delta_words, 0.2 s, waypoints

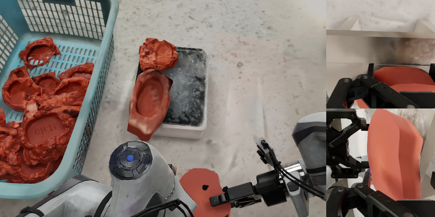R 124 810 160, -91 37 -20, 36 93 7, 88. L 24 813 160, 21 98 -1, 5 0 100, 83. Camera 954, 0 89 46, 100 0 0

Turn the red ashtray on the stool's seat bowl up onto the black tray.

R right 1 up 3 tipaway 1 L right 5 tipaway 0 close 1
